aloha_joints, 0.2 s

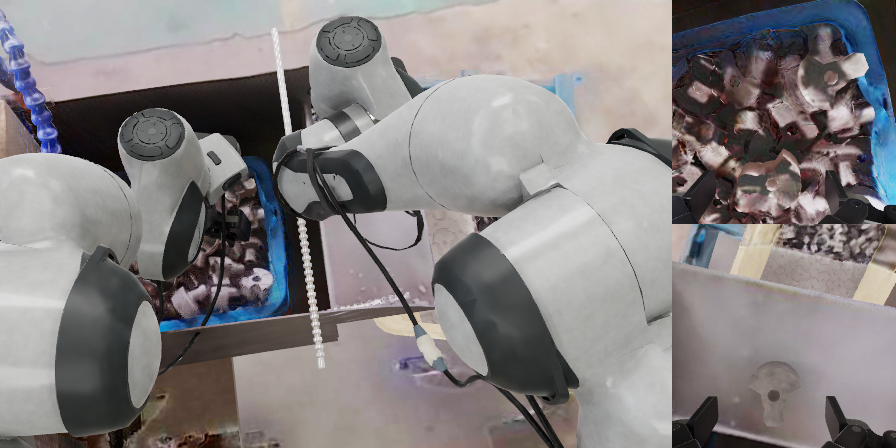R joints 21 24 -2 -127 -1 152 98, 524 -73 739, 2 -2 -100, -98 -20 -1, 89. L joints -7 21 -4 -142 6 162 -3, 459 152 699, 0 0 -100, -25 -97 0, 90. Camera 58 13 1855, 32 -5 -95, -14 -99 0
[-0.127, 0.375, -0.067, -2.472, 0.107, 2.835, -0.050, 1.00, 0.362, 0.425, -0.027, -2.217, -0.013, 2.655, 1.715, 1.00]

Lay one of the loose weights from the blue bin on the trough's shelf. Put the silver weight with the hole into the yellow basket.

[-0.127, 0.375, -0.067, -2.472, 0.107, 2.835, -0.050, 1.00, 0.345, 0.427, -0.006, -2.208, 0.022, 2.639, 1.703, 1.00]
